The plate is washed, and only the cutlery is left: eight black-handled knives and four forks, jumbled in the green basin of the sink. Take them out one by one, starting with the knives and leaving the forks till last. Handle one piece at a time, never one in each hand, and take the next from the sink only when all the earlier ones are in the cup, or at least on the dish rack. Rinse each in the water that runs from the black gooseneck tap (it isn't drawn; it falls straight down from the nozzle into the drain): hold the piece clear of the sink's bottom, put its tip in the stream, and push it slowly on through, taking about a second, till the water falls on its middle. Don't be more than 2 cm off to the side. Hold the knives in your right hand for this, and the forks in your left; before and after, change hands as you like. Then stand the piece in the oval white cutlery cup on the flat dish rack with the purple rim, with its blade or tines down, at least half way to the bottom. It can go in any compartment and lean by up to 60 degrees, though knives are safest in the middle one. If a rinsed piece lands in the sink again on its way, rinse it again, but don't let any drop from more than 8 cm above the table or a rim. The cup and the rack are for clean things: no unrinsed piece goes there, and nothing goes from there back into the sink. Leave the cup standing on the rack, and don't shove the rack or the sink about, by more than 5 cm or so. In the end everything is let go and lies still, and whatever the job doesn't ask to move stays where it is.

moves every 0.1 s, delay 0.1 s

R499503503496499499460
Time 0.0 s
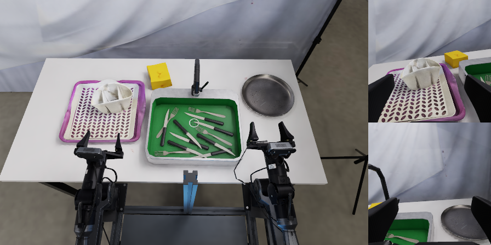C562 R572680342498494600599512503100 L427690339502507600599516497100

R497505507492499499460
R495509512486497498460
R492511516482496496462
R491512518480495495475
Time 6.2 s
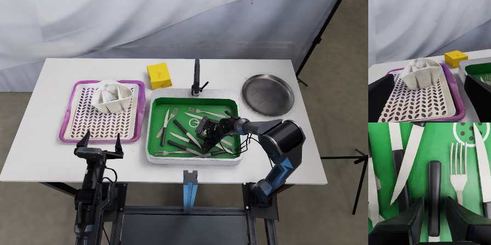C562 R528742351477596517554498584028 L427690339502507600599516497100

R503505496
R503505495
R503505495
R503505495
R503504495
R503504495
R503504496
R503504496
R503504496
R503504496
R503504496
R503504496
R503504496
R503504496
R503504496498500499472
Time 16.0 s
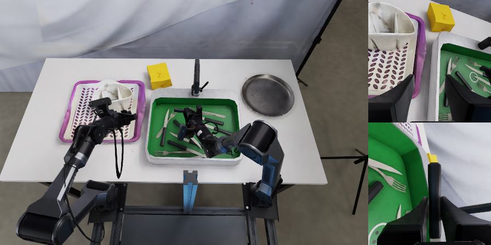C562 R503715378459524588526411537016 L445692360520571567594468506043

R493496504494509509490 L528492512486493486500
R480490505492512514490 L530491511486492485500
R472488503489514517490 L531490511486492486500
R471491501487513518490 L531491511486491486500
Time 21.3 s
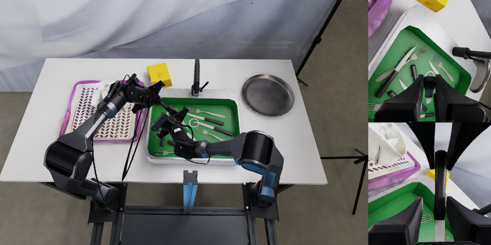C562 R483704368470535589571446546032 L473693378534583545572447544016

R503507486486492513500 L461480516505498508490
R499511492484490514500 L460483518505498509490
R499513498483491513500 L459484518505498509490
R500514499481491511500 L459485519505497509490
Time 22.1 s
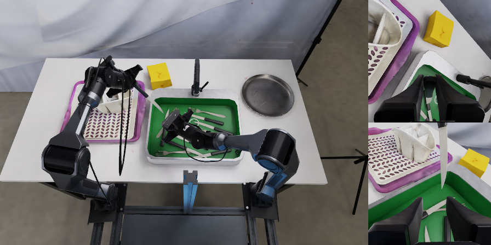C562 R483711361445555563567484573032 L449681389519582554577454543016

R510516499477497497500 L458489519504497509490
R512514501478498495500 L458489518504497509490
R515515503480501491500 L458489518504497509490
R519518504480503488500 L458489517503497509490
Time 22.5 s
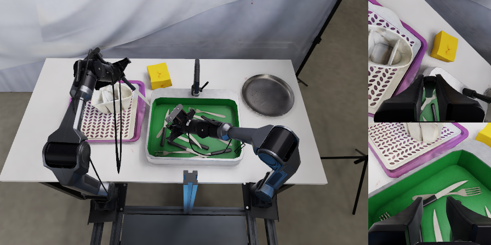C562 R486716359444571543562501578032 L437677395511581558580458544016

R523521506482506485500 L458489517503497509490
R524522506484507483500 L457489516503497508490
R524524508486510483500 L457489516504497508490
R524526510488511482500 L457490515504497509490
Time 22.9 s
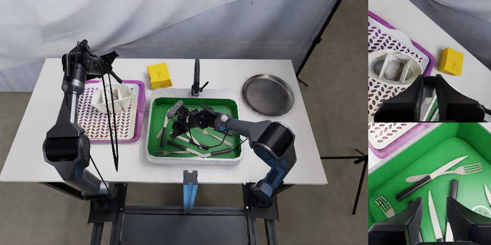C562 R493722360460586530566504575032 L424673401503579561582463544016

R520531512490511483500 L457490515504497509490
R516535513492510485500 L457490515504497509490
R510525510496507491500 L456490515504497510490
R506513507498505496500 L456491515504497510490
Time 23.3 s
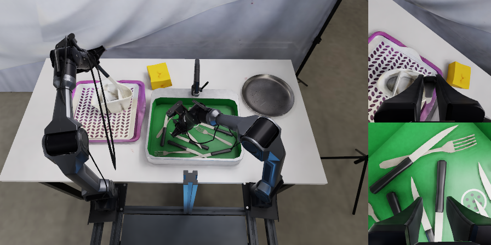C562 R498732362480595524573498569032 L411670406495576565583467545016

R502503505499503499500 L457497515503498511490
R500500504 L459502514503498511490
R501500504 L475515509503499508490
R501501503 L491525503503499505490
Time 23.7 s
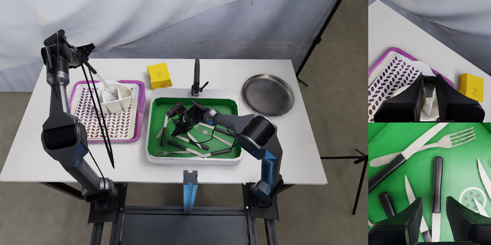C562 R499733363483596523574497568032 L398671411486573567586475545016

R501501503 L503535499502499503490
R501501502 L507537496501499502490
L510532497502499502490
L508526497503499501490
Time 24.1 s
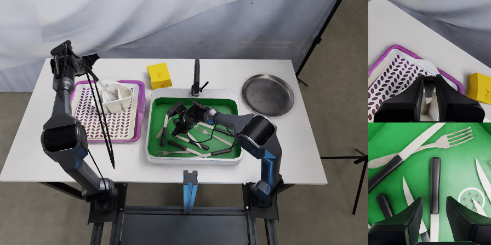C562 R500734364483596523575497567032 L400683410485574566586477545016

L507520498503499501490
L503510499503499501490
L503507499503499501490
L502507499503499501490
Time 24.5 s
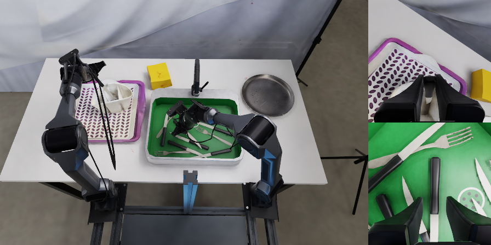C562 R500734364483596523575497566032 L402691409485574566586477545016

L503508499
L503507499
L503506499
L502506499
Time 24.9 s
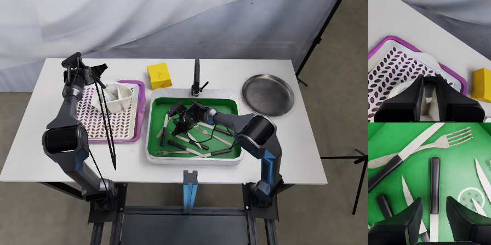C562 R500734364483596523575497566032 L403694408485573566586477546016

L502506499
L502505499
L501503499
hold
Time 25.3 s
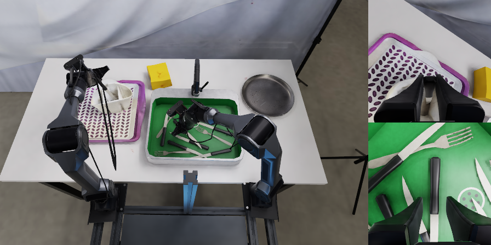C562 R500734364483596523575497566032 L404697408485573566586477546016

hold
L500498500
L500498500
L500498500
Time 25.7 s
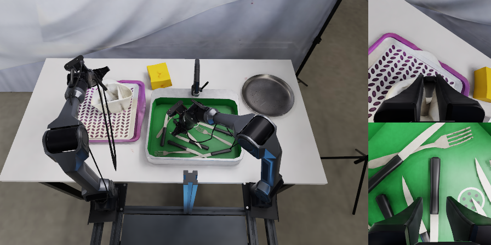C562 R500734364483596523575497566032 L404697408484573567586477546016

hold
hold
hold
hold
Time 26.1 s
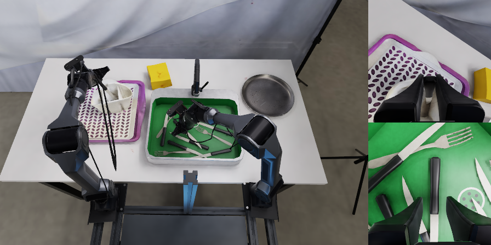C562 R500734364483596523575497566032 L404696408484572567586477546016

R499505501 L500500500500500500527
R499510502500501500500 L500500500500500500527
R499516503500502501500 L500500500500500500520
R497518505
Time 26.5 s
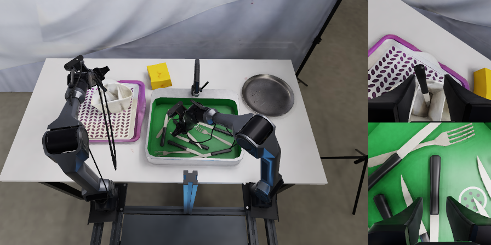C562 R500736364484596522575497566032 L404696408484572568586477545042

R496519505 L500494495
R497519504 L501487491
R498513502 L503480486
R499507501 L503479483
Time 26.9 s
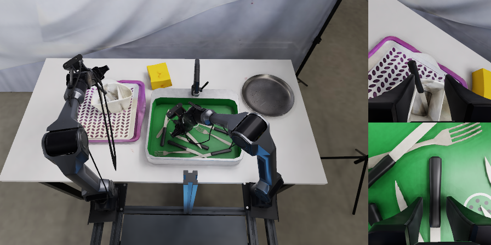C562 R498742365484596523576498565032 L405692406484571569586476545042

R500503500 L504480484
L503486490
L502488492
L502488493
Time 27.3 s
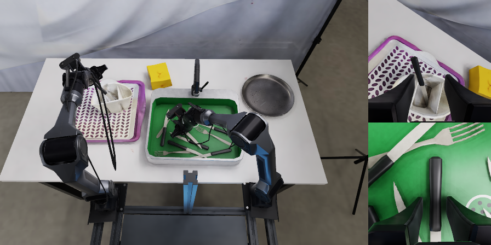C562 R498742365483596523576498565032 L405687402483571568586477546042

L502488493
L502488494
L502489495
L502490495
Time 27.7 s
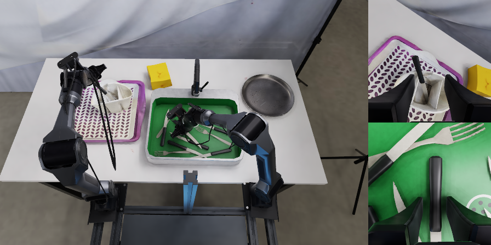C562 R498742365483596523576498565032 L406684400483572568586477546042

L503490495
L502491495
L502493497
L502495499
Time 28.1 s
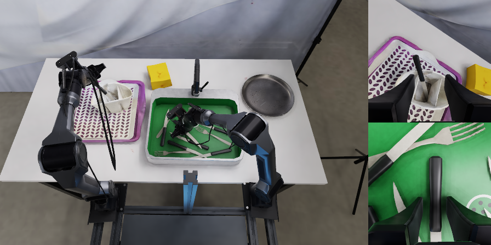C562 R498742365483596523576498565032 L406682399483572568586477546042

L501497500
L501497500
L501498500
L501498500
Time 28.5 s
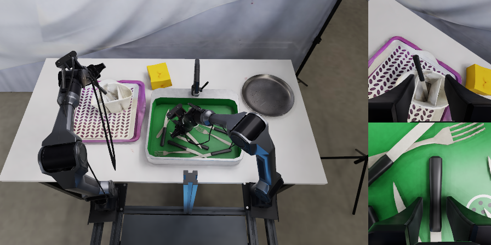C562 R498742365483596523576498565032 L406681398483572568586477546042

hold
hold
hold
hold
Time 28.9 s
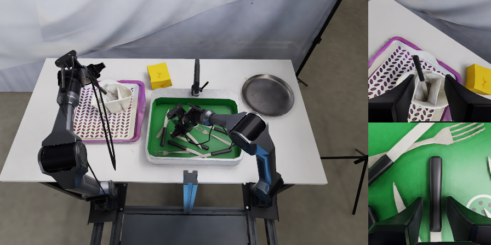C562 R498742365483596523576498565032 L406680398483572568586477546042

hold
hold
R500500500500500500468
R500500500500500500468
